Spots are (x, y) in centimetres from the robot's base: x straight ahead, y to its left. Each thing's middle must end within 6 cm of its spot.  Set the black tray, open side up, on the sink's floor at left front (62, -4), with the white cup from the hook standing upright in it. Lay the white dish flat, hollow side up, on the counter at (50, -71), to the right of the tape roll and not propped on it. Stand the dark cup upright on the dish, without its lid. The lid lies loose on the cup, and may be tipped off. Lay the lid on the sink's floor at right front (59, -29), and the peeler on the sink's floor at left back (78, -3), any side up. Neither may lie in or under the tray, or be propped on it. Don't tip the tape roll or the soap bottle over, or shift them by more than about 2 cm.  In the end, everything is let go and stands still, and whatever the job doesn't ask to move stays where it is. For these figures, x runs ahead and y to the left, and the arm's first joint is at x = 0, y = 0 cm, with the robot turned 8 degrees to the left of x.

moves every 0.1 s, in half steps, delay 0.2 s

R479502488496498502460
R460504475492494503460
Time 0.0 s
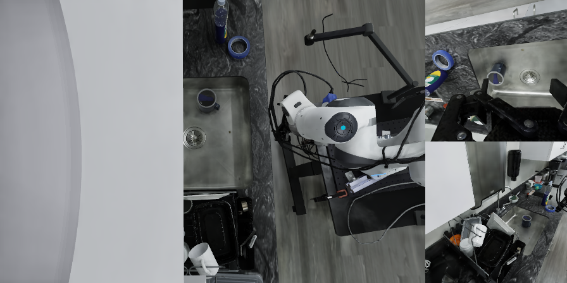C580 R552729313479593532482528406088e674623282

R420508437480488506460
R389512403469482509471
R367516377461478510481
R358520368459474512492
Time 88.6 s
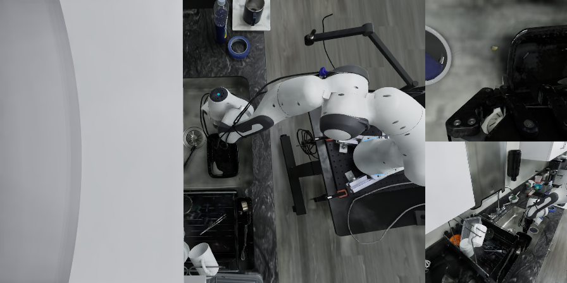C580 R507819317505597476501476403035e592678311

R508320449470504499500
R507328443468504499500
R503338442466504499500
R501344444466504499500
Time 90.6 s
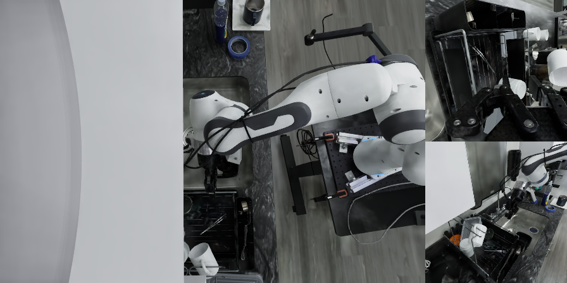C580 R498733243508561421490422438035e605651302

R430472392480512502500
R438480411482512502500
R447492446486510501500
R453500470488510503500
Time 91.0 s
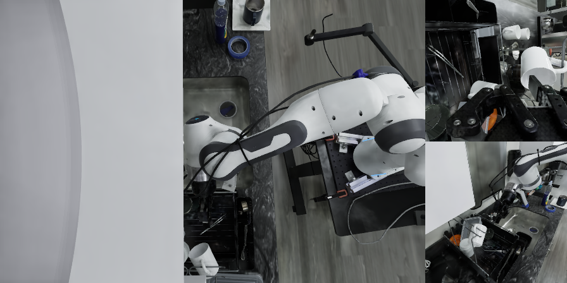C580 R493727219508553416488416446035e601654297

R455504492490510503500
R456504504492510503500
R457502508494510505500
R457500510496510504500
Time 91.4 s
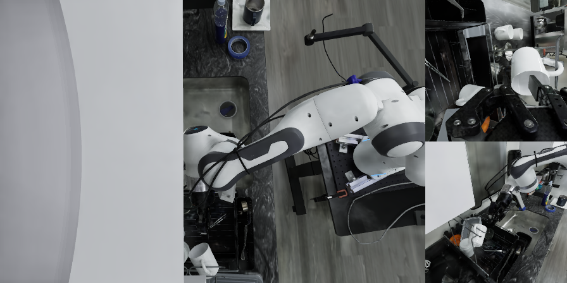C580 R493726214508550414487415449035e600655296

R457500510496508504500
R459500510496508504500
R465500509496506504500
R474502506496504502500
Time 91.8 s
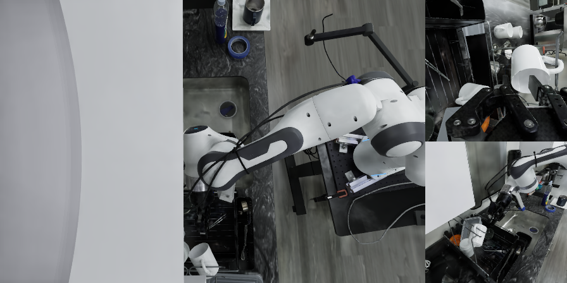C580 R491726215506550414487414450035e599656296

R486502501
R494500499
hold
hold
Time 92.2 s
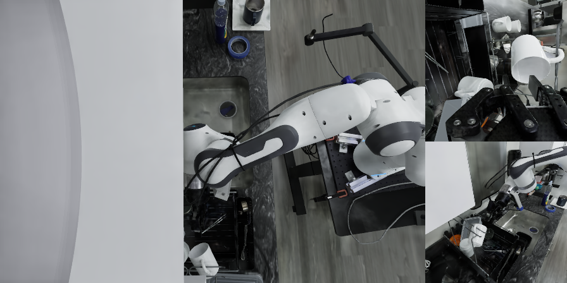C580 R487727216503548413487413452035e598658297

R504498502
R504500502
R504500504
R504500504
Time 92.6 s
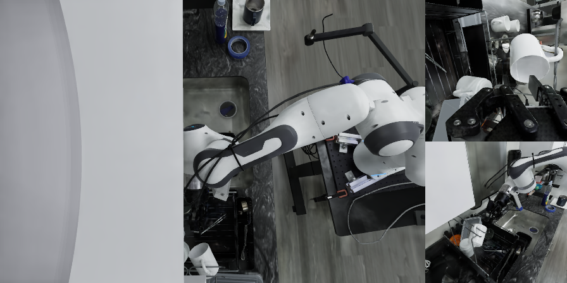C580 R487726216503548412487413452035e597659297

R504500504
R504500504
R504500504
R504500504
R504500504
R506500501
R506500501
R506500501
R506502501
R506502501
R506504501
R506504501
R504502502
hold
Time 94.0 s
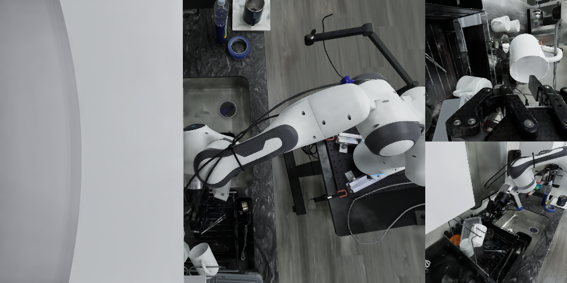C580 R487726215503548412487413452035e598658297

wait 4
R503510484
R505520469500502500500
R506530451
R502536436
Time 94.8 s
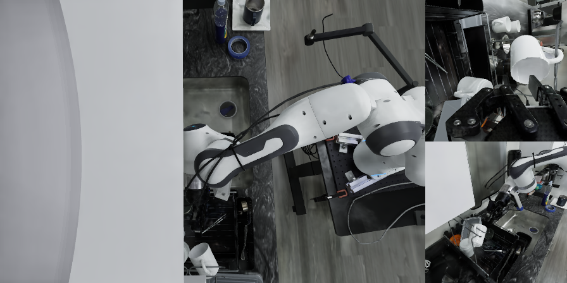C580 R489727215504548413487414451035e598658296

R498532430
R494530430
R489524441496506502500
R488522451496506502500
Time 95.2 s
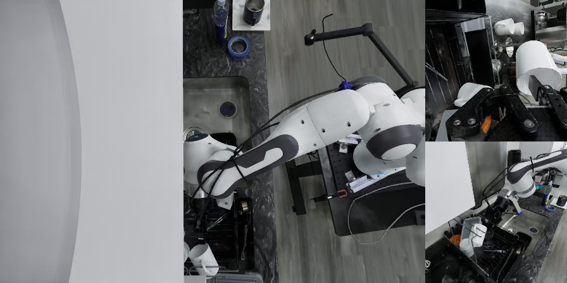C580 R491732208505551414487415449035e597658294

R487514465494506503500
R486508475494504503500
R484504483494504501500
R483502485494504501500
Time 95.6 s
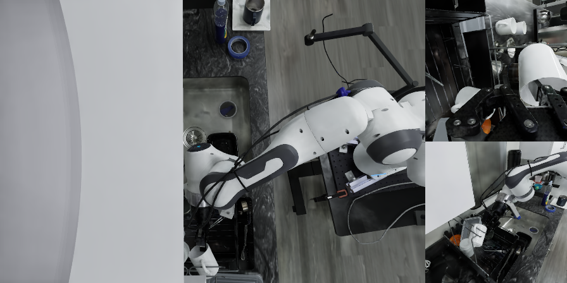C580 R492735203504551414487415449035e597659292

R483502485494504501500
R483502485494504501500
R485500485494504501465
R487500487496502500465
R489496491496500500469
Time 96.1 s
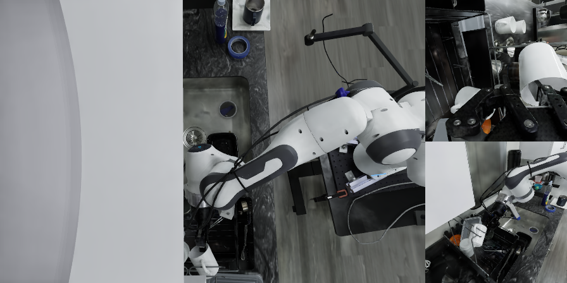C580 R491735203503550414486415450033e596659292

R490496497498500502479
R494496499498500502490
R498498500500500500493
R500500500500500500493
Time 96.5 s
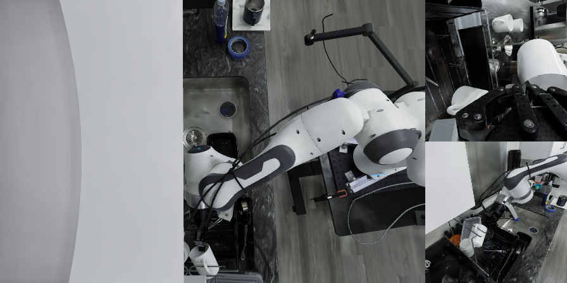C580 R490735202502549413486414452007e596660292

R502500500500500500493
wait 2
R504488500
R506474499
R522476502
R541480504
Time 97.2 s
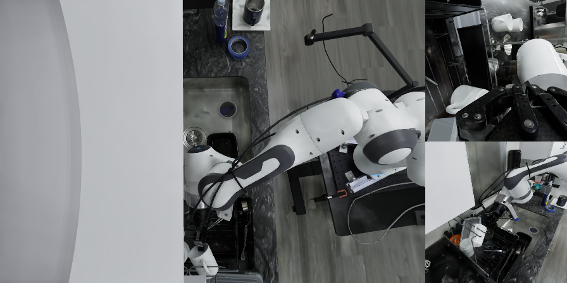C580 R489734201502548412487413452007e596660292

R561486507
R579492513
R596494518
R606492521506500499493
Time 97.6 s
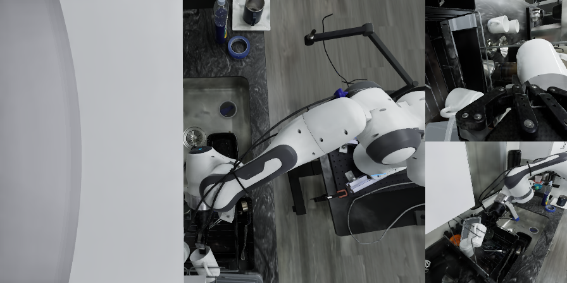C580 R492732200502546411487412454007e598657292

R614492522508500499493
R620490519508500499493
R609492551519496506493
R594492586527492516493
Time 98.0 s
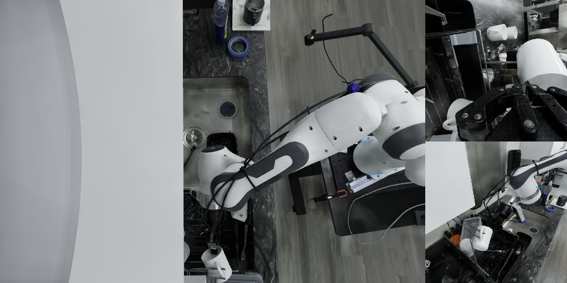C580 R503731200502545411487412455007e604650294

R569492638541488527493
R554494676549484534493
R544504699555480535493
R538510705557476535493
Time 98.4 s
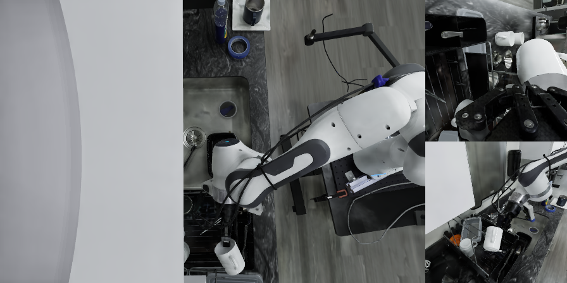C580 R509729212500556417498417444007e613641294

R532522702555476533493
R526530697553476531493
R519538693549478530493
R513542692549478530493
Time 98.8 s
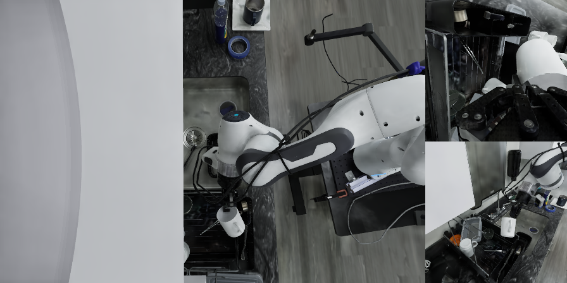C580 R509731241494574433519435427007e622635295

R505546688549480530493
R500548685549480530493
R501558667545480528493
R502568652543480526493
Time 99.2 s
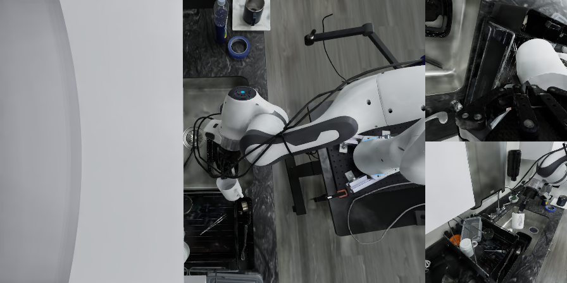C580 R506737268487585449535455418007e624634297

R503590626538482525493
R501610606536484521493
R503636580532484517493
R503654560529484515493
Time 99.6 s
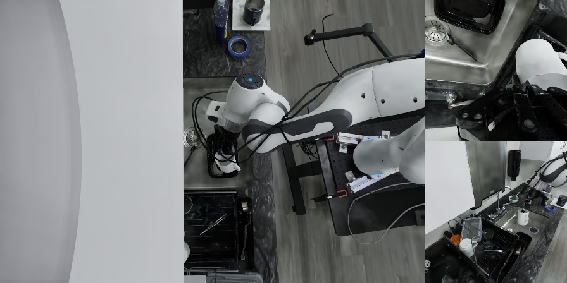C580 R503747288477590463545476414007e623636301

R502670542525486514493
R500680528523486514493
R500678518523488512493
R497674514521488512493
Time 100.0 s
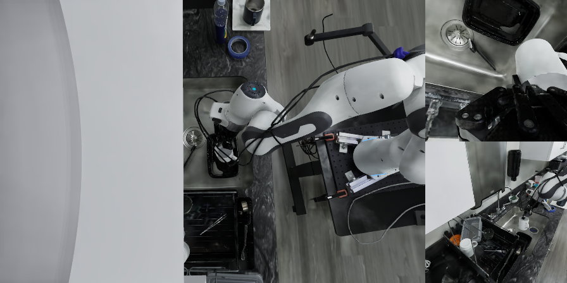C580 R503771295471592472551490414006e614643305

R497650512519488510493
R493626511517488511493
R489586511513490509493
R487556509509492507493
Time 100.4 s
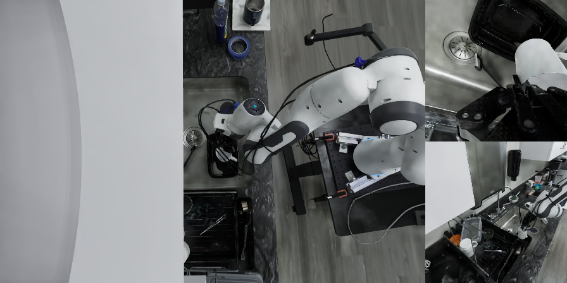C580 R504796296468592479554500416006e604655309

R487526507507494505494
R488506505506494503494
R490496505504494502493
R494494503504494502494
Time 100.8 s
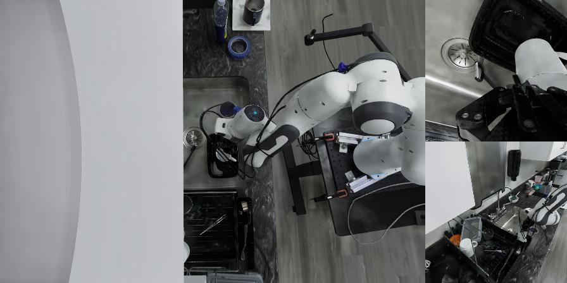C580 R503803297466592481555503416006e599662311

R496494502504494502494
R500496502504494502494
hold
hold
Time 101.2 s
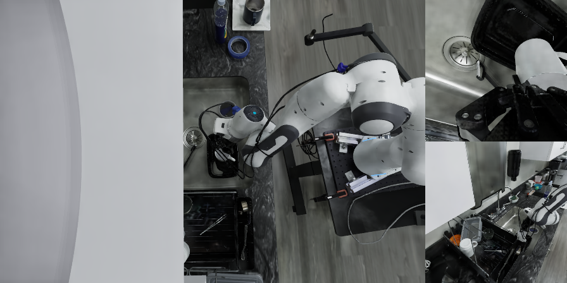C580 R502803297466592481556504417006e599662311

hold
hold
hold
hold
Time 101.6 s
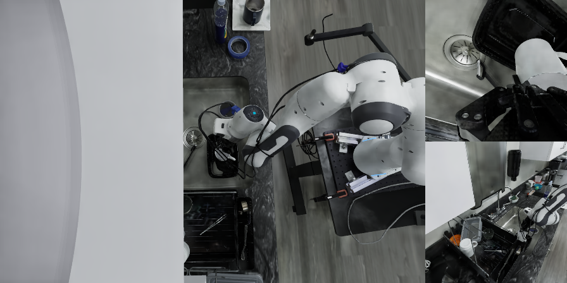C580 R502803297465592482557505418006e599662311

hold
R502512500
R502526500498502498494
R500552500
R498576500498502496494
R494586501496500496494
R488588499
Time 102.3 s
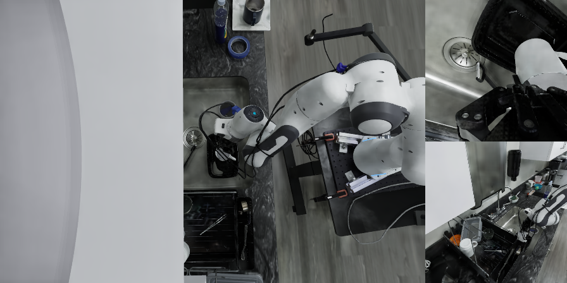C580 R503806298467592481557504418006e598665311

R482574500
R482558500
R482542500
R484532499
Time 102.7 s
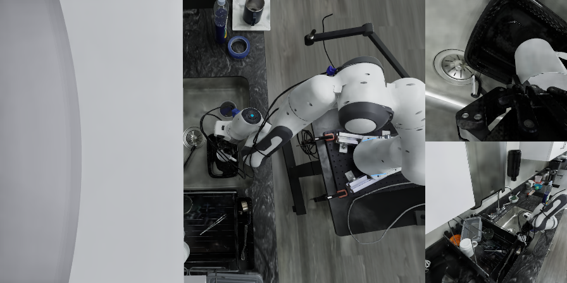C580 R504817298468593480557502418006e595671313

R486522501
R488516501
R488512501
R490510499
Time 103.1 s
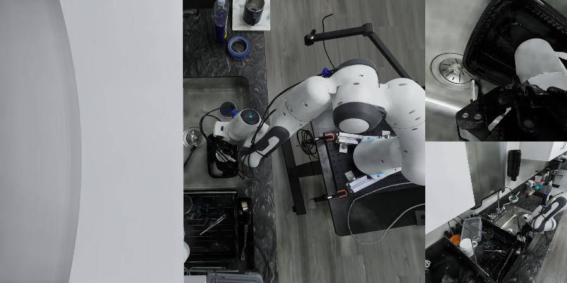C580 R503820298468593480556502417006e594675314

R490510499500500500524
R492510499500500500524
R496508498500500500522
R498506498500500500512
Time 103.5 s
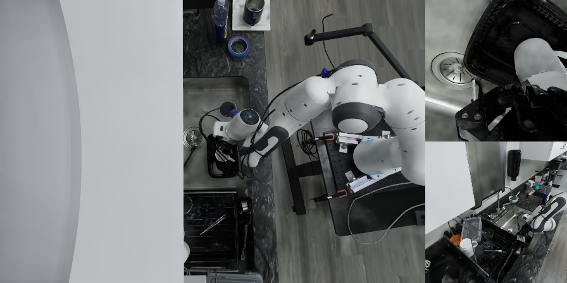C580 R502820298468592480557502418017e593676314

hold
hold
hold
hold
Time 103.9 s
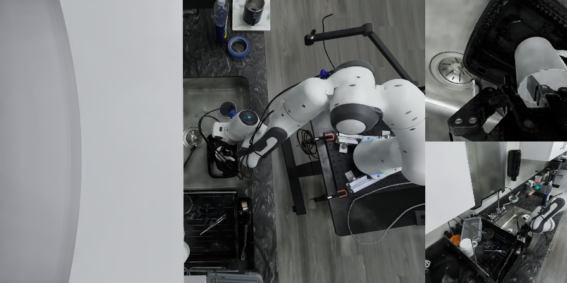C580 R502821297468592480557502418030e593677313

hold
hold
hold
hold
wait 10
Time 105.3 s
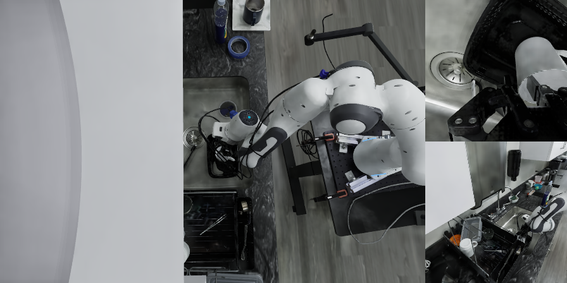C580 R501821298467592480557502418030e593676313

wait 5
R506466503
R510434505
R519398510
R529372511
R544352522495506494500
R555340533495512492500
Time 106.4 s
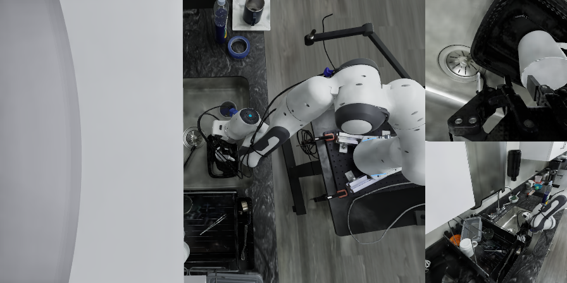C580 R500811299465592482557505418030e596669312

R562338545493518491500
R567338550495520488500
R567356550495520488500
R564372546495522490500
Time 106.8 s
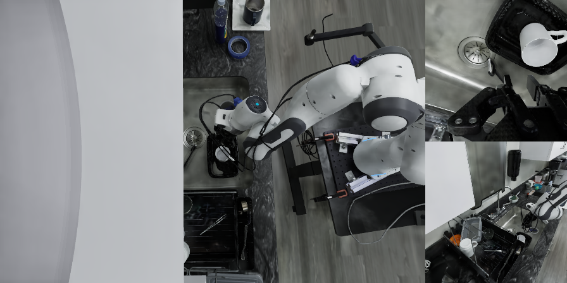C580 R504789307465592484552505414030e607653311

R558406537495520490500
R551434528495516492500
R542468516495512492500
R531494509495510494500
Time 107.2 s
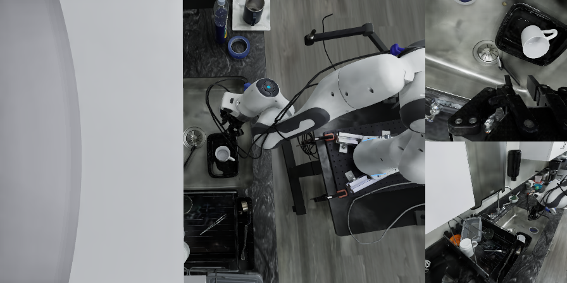C580 R510772314465593487544504410030e618641307

R522504502495508494500
R514506499493506495500
R508502497496504496500
R506500497496504496500
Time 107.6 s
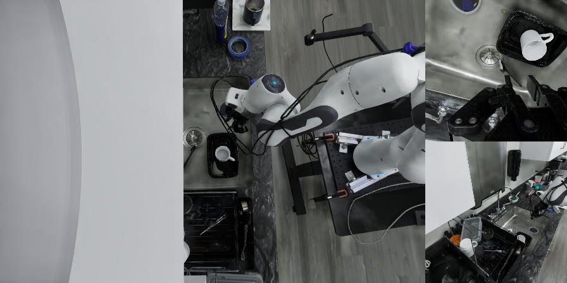C580 R513771316466593487542503409030e621638306

R506500497496504496500
R506500497496504496500
R506500497
hold
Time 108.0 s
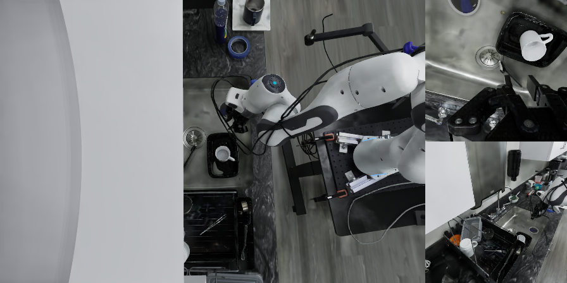C580 R513771316466593487540502409030e621638306

hold
hold
hold
hold
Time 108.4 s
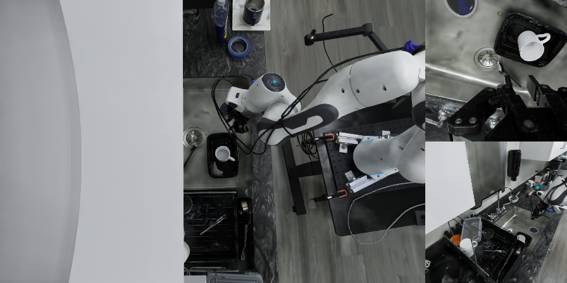C580 R514771316467593486539500408030e621638307

hold
hold
hold
hold
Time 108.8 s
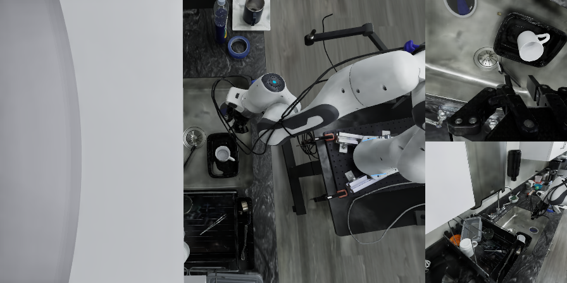C580 R514771315467593486540500408030e622638307

hold
hold
hold
hold
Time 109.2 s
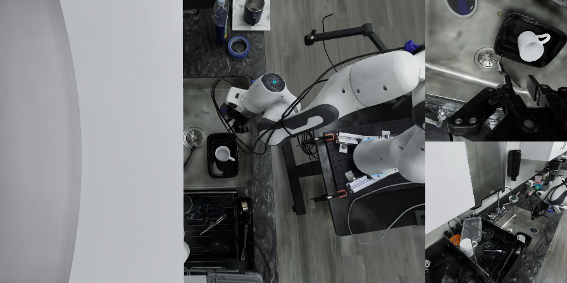C580 R514771316467594486540500408030e622638307

hold
hold
hold
hold
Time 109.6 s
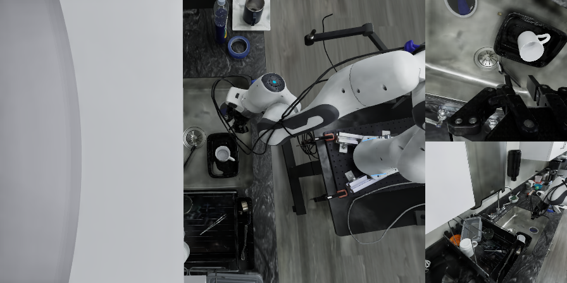C580 R514771316467594486540500408030e622638307

done
